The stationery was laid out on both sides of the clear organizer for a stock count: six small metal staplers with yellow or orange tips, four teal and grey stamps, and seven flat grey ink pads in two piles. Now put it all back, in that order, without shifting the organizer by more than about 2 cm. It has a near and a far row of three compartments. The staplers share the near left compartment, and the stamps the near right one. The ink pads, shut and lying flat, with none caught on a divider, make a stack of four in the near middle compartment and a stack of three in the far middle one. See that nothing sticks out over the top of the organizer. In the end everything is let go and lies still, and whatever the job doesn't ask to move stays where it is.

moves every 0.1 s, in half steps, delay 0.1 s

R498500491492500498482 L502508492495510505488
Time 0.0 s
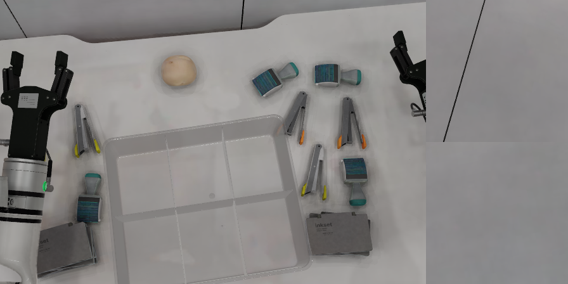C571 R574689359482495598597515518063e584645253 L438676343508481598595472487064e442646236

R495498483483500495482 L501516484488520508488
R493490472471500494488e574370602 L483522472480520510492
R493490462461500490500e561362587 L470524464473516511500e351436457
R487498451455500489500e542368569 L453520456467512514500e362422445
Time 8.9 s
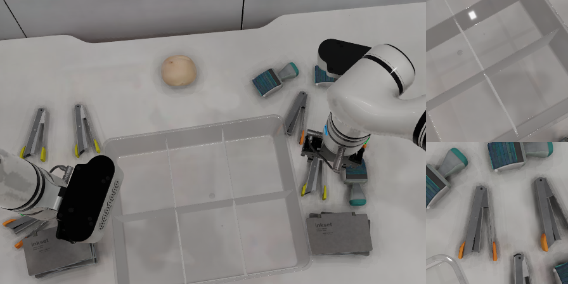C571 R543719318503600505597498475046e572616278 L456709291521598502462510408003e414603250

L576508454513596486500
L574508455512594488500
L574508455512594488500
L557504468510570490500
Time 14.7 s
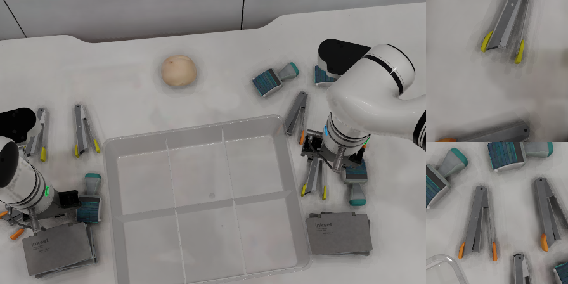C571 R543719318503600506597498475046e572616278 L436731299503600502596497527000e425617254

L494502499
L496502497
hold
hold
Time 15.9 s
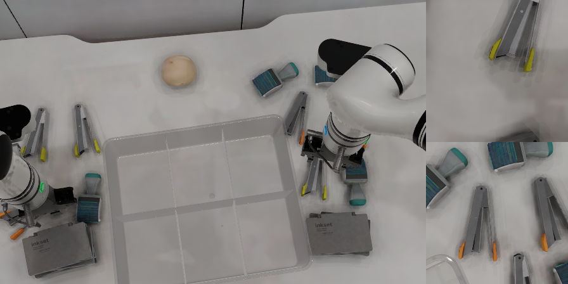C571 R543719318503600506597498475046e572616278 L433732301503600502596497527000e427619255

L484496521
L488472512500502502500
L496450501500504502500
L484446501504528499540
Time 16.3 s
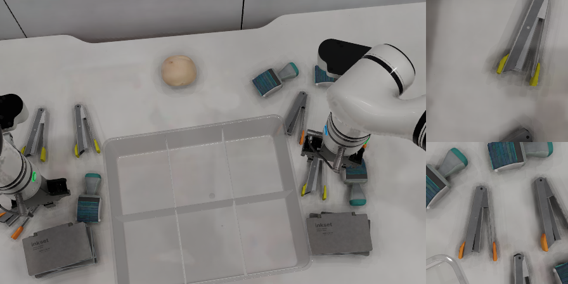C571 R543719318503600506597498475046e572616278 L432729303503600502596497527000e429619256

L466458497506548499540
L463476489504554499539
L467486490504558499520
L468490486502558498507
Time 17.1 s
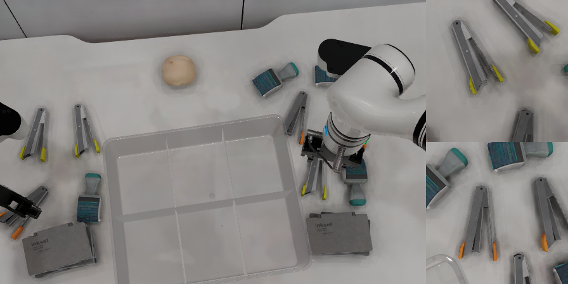C571 R543719318503600506597498475046e572616278 L422720300507600503585495448047e416612250

L487496495502524498500
L494498497500512500500
hold
hold
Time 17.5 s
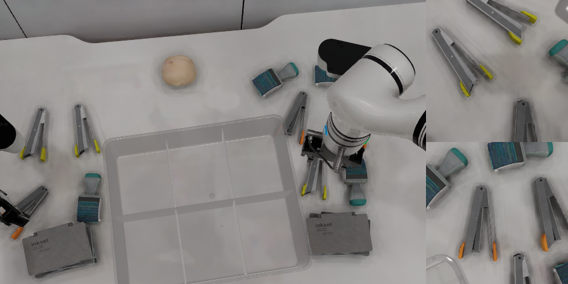C571 R543719318503600506597498475046e572616278 L420719298508600502576495435047e415612249

L499498504
L499498504
hold
hold
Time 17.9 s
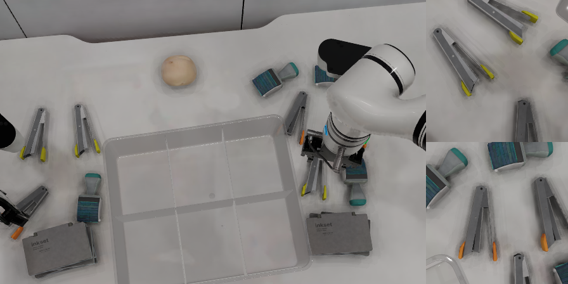C571 R543719318503600506597498475046e572616278 L419719298508600502576495435047e416612249

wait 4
L510518510502496500500
L521536520506492499500
L524544521506494499500
L517542516506498501500
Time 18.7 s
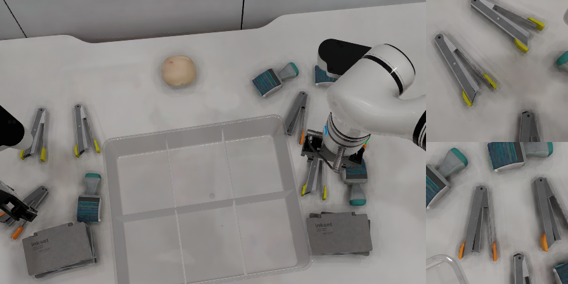C571 R543719318503600506597498475046e572616278 L422723301508600505578497437047e418615250

L510530510506500503500
L509522508
L500518502504500503500
L503516505
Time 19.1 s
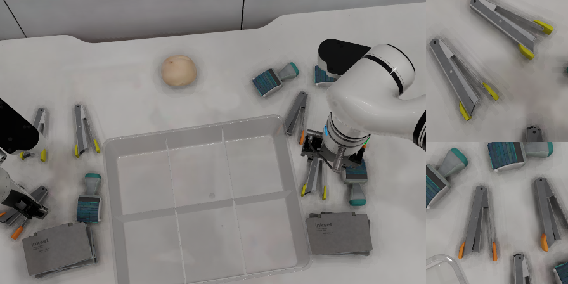C571 R543719318503600506597498475046e572616278 L424729303507599509578500437047e421619251

L502510500502500500460
L498504500500498500460
L498502498500500500471
L496502499500500500489
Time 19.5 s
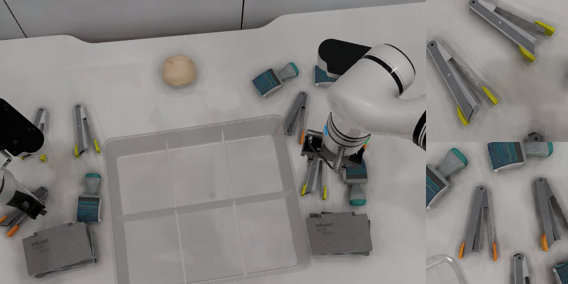C571 R543719318503600506597498475046e572616278 L424731304506599510578501437018e422620251

L496502499500500500489
L492502498500498502489
L496472497
L496444497
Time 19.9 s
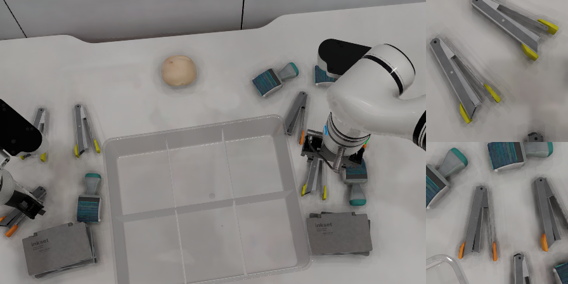C571 R543719318503600506597498475046e572616278 L424730304506599509578501438018e421619250

L503420496504520501490
L514412490504536501490
L541414479504562499490
L556416474506584499490
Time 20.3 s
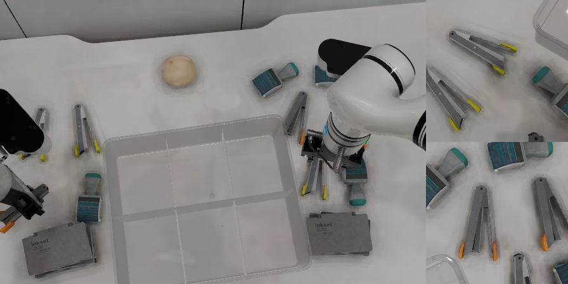C571 R543719318503600506597498475046e572616278 L429715301509599509564501423018e413608248

L571438469509592498490
L572458467509592498490
L572488463506590499490
L574508465509590498490
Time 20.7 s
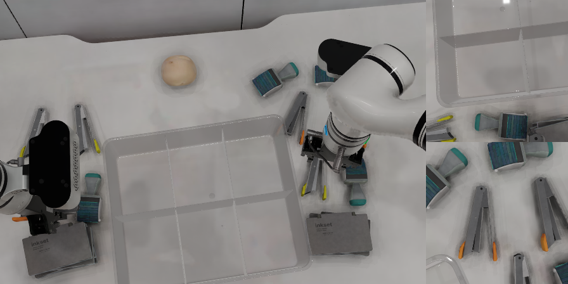C571 R543719318503600506597498475046e572616278 L444705294516599506501506400018e409601246

L580518465511590494490
L580518465514590492490
L579518462514590490490
L581518463514590490490
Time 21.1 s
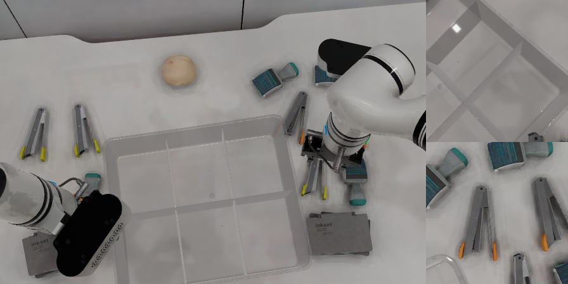C571 R543719318503600506597498475046e572616278 L460707287522598502438515423018e412604248

L578518464514586490490e521516518
L578516466514582490490e524514521
L559508479512560492490
L541504486509540494490
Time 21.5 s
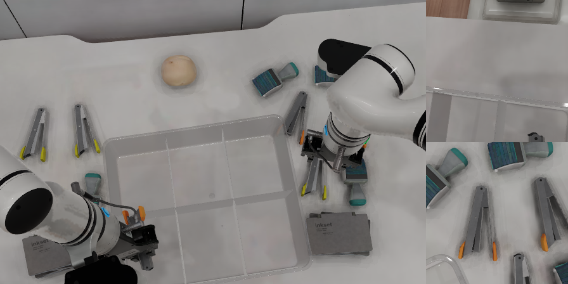C571 R543719318503600506597498475046e572616278 L474711279527596496407525474018e415608251

L517502495505520497490
L508500500
hold
hold
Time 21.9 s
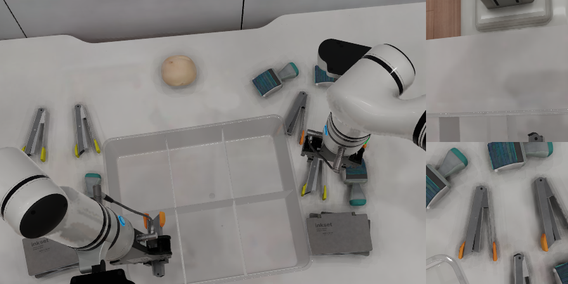C571 R543719318503600506597498475046e572616278 L478711278529596495405528487018e417610251

hold
R494520509504500501500 L502522500
R491538517508498502500 L500544498
R491546515508498502500 L501558494
R494542511506500503500 L503560494
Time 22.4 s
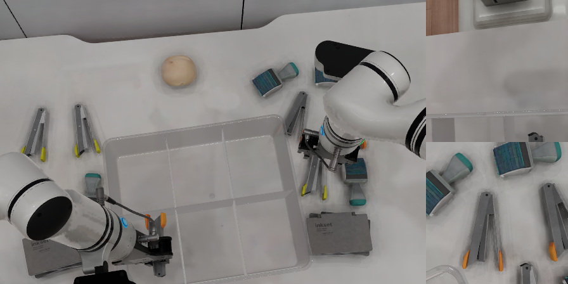C571 R542723321502600509597500476046e570619277 L478717278528596495405528488018e418613251

R497532506 L505554497
R498524502504502501500 L505548497
R496518501 L502534498
R498516500504498501500 L500522498
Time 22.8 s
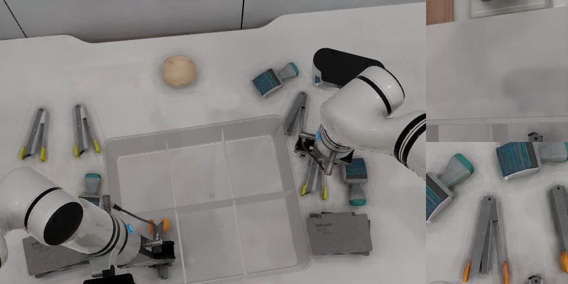C571 R541729323501599513597502475046e568622275 L478727278529596495405528488018e422619251

R498508500502500502461 L500510500500498500514
R498504498500500502461 L500504498500498500513
R502500502500500500473 L498502500500500500510
R502502500500500500490 L494502501
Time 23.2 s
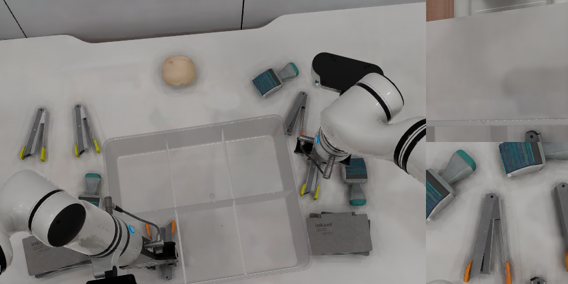C571 R541730323500599514597503476017e568623274 L478729279529596496405528487028e422620251

R502502500500500500490 L496468501
R504502501500502498490 L500436500
R504472503 L490418519500480502500
R502442500 L476418530499462504500
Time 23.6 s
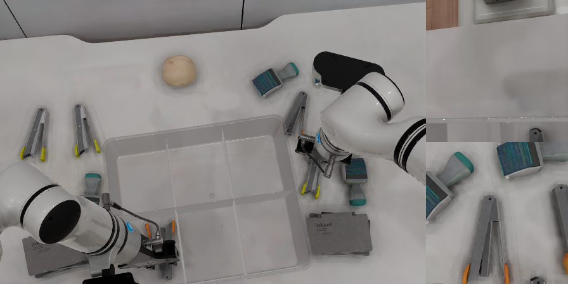C571 R541730322501599514597503475017e569622275 L479720278529596495406528483029e420616251

R501416506 L462446548497434504515
R506406509502498500490 L454476558495410505515
R500404508 L454492560495402505510e490472500
R499408506 L460494558493404503500e500476508
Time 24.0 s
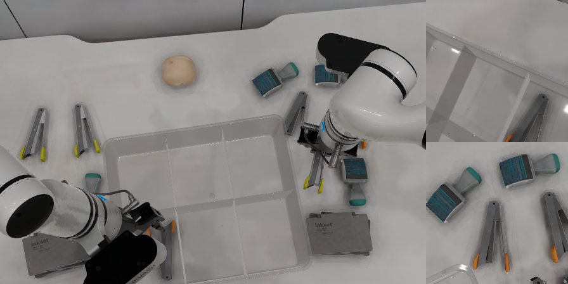C571 R540714322500599513597503475017e576614278 L472711288526596507429524434043e415608250

R456438485505490505490 L463490564496406501500
R417464466508484510490 L463490564496404501500
R392490449506480511490 L460492560496404499500
R390504448508480512490 L462494562499404496500
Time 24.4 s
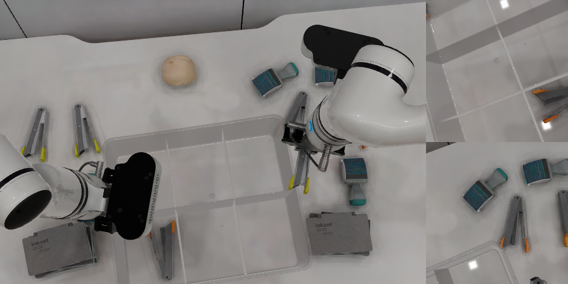C571 R530703318495598517598508481017e578608280 L464710300516597518494519402044e416605252

R385510441508480512490 L462496560502404490500
R383510441506480511490 L462496558505404487500
R381510442508480512490 L458496557507404483500e506502503
R383510441508480514490 L457498555509406483500e507504503
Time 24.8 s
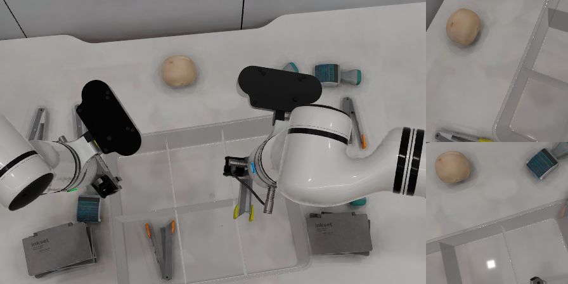C571 R507704307485597521598517493017e569611279 L456708313508596528564516425044e418606253

R384510437506478513490 L462490562514408482500
R385508439506480511490 L467490563514408482500
R387508442508482512490 L465524554509410483500
R391510442508482512490 L468550551509412483500
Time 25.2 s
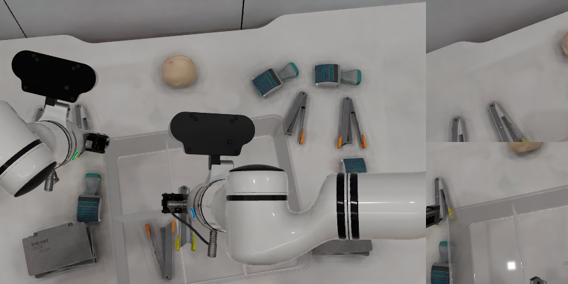C571 R484706296473593523596526507017e557614276 L447707326497592539599508489044e421610255

R421510456505486507490 L485562526506446489500
R449508470501490504490 L497560507501478496500
R478504488 L500536500498492498500
R491500494e492490500 L501514496
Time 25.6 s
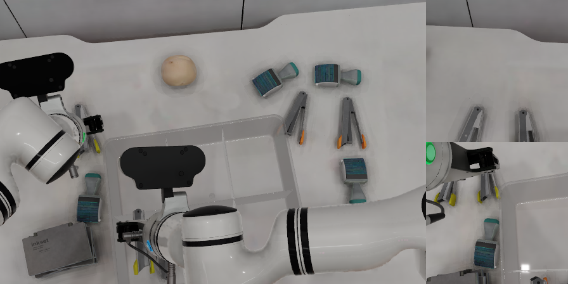C571 R470708289467591523594530516017e548617272 L443718331489591539597502524044e429618257

Re495490503 L504502501
R497498504
R501500504
hold
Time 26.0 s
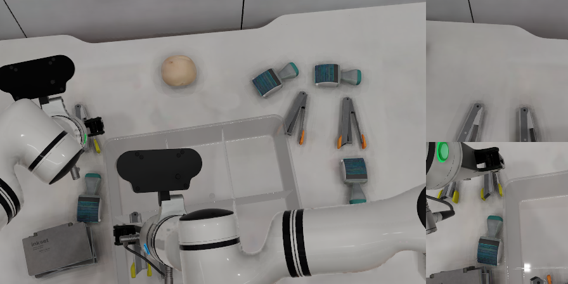C571 R470708288466591523594531516017e547616272 L443719331489591539597501524044e430619257

hold
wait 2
R500522498 L497518514504500501500
R501544494 L496534530510500500500
R502558492 L499542528510500500500
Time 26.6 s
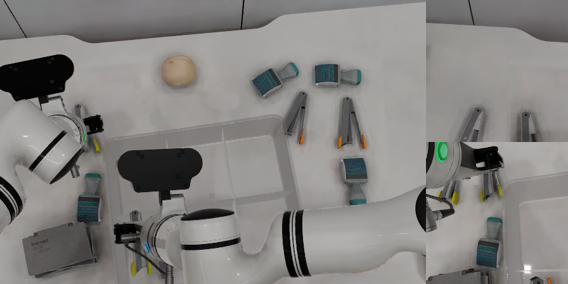C571 R470710289466591524594531516017e547617271 L442721334489590541597501525044e432621257

R498558489 L500542522510500500500
R498554491 L500534512508500502500
R498548491e485514483 L501526506506500501500
R499534496e485504491 L499520504
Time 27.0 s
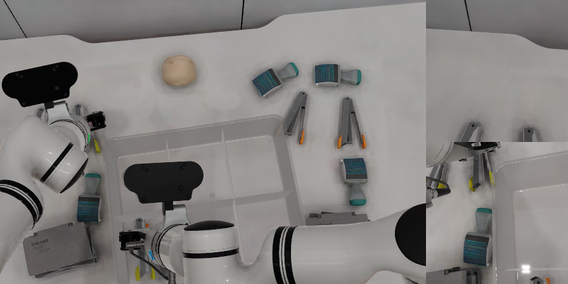C571 R470721288466591524594530517017e545623268 L442727338488587547597500525044e438626256

R496516499 L498518502504500501500
R498506500502500502514 L502510500502500498462
R500502500500500500511 L500504498500502500462
R500500502500500500508 L494502499500498500475
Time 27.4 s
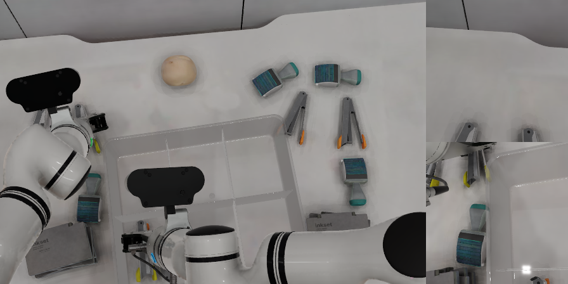C571 R470725288466591524594531517022e544623266 L442730339488586549597499524025e440628256

R501500506 L496502499500498500489
R500470502e499468518 L492500498500500502489
R500438500e504444531 L490500500500500502489
R509414516502502498500 L492468500
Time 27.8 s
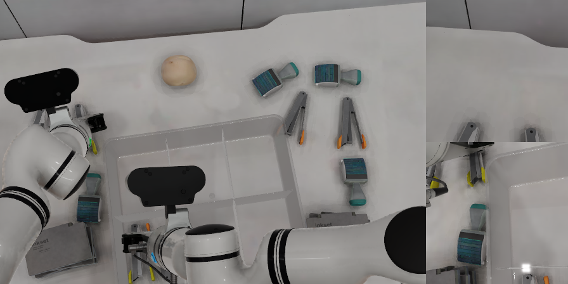C571 R470721288466591523594531516027e544620268 L441730339488586549597499525018e439627256

R527414530503504496500 L496436501
R564448557506510491526 L493408507502498500490
R595480579509514487526 L485398503500494500490
R609498588507518487517 L506416479494466487490
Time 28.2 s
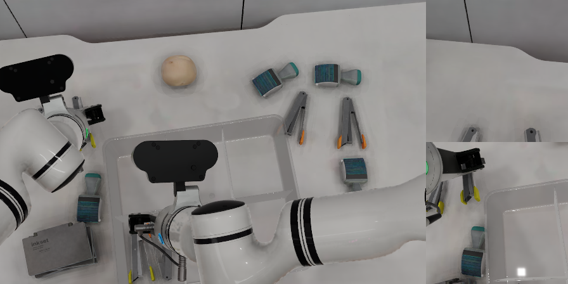C571 R478708295471592527595527513042e550610275 L442717338489587548596498526017e432621256

R605498588506518489500 L525436456487436473490
R605502588507518487500 L539472436480422466490
R606502584507518487500 L542490433479414461490
R604502585506518489500 L543502425477412461490
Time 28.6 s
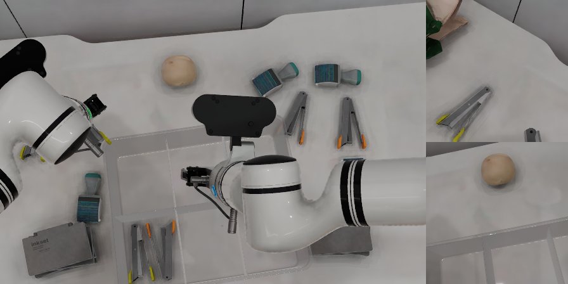C571 R499708312482592534598518503052e559607279 L448707329488593534570484569017e429615258

R606502586507518487500 L541502424479410461490
R604504585507518487500 L543500427479410463490
R601504581506518489500 L543502425476410465490e487502491
R594520573506518491500 L545500425472408474490e498500500
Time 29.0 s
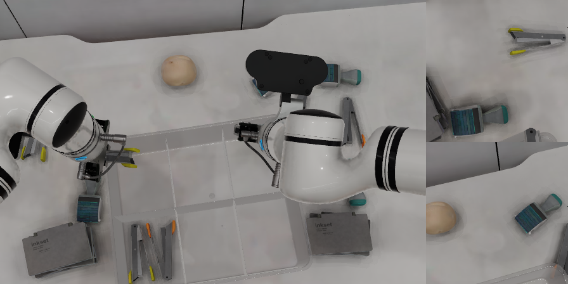C571 R519709329494592540599509492052e566607280 L457707314501599514505486599017e430616258

R589536568506516489500 L542494429471408482490
R557546542503510493500 L546494431467410492490
R527548519500506498500 L547498428462412497490
R506532503 L547504428458410498490
